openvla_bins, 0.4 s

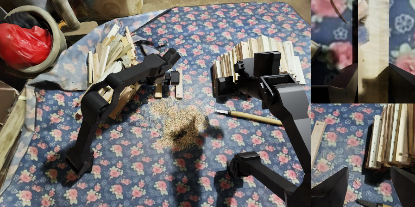R 285 -82 655, -7 -27 96, 99 -13 4, 45. L 14 -106 870, 2 10 100, 100 1 -2, 27. Camera 781, -1 -38 -93

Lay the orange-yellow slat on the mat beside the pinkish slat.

128 128 128 128 128 128 133 127 128 129 129 127 130 133
